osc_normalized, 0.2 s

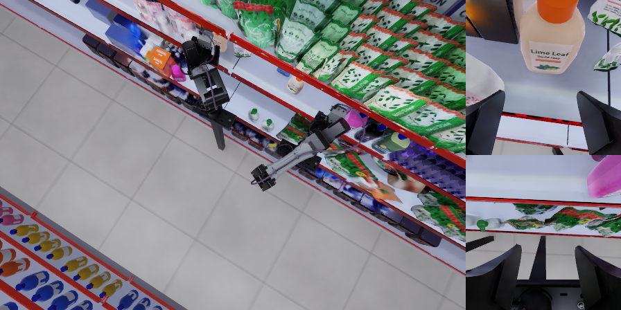R 129 -253 441, 70 -2 -71, -2 -100 1, 64. L 258 382 393, 92 6 -39, 7 -100 2, 86. Camera -335 -48 1588, 15 8 -99, 46 -89 0

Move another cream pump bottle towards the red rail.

[0.000, 0.000, 0.000, 0.000, 0.000, 0.000, -0.48, -0.001, -0.002, -0.001, -0.006, -0.001, -0.003, -1.00]
